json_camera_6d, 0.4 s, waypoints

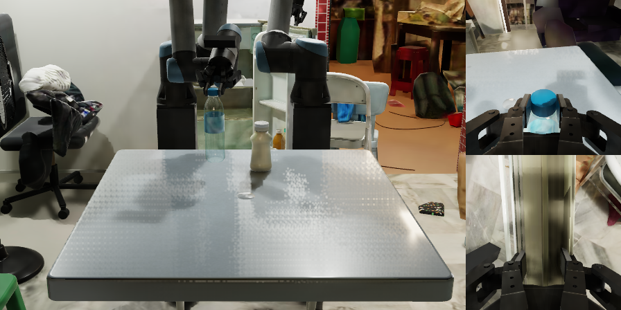R 281 -618 2998, -18 97 18, 88 8 46, 36. L -52 -179 1709, -15 67 -73, -99 -4 16, 28. Camera 562, -1 -95 -30
{"right": {"position": [0.281, -0.618, 2.998], "rotation": [-0.430, -0.242, 0.870, 0.885, 0.079, 0.459], "gripper": 0.036}, "left": {"position": [-0.052, -0.179, 1.709], "rotation": [-0.075, -0.742, -0.667, -0.986, -0.042, 0.159], "gripper": 0.028}}

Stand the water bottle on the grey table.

{"right": {"position": [0.281, -0.618, 2.998], "rotation": [-0.429, -0.242, 0.871, 0.885, 0.080, 0.458], "gripper": 0.000}, "left": {"position": [-0.052, -0.168, 1.712], "rotation": [-0.074, -0.738, -0.671, -0.986, -0.045, 0.158], "gripper": 0.000}}
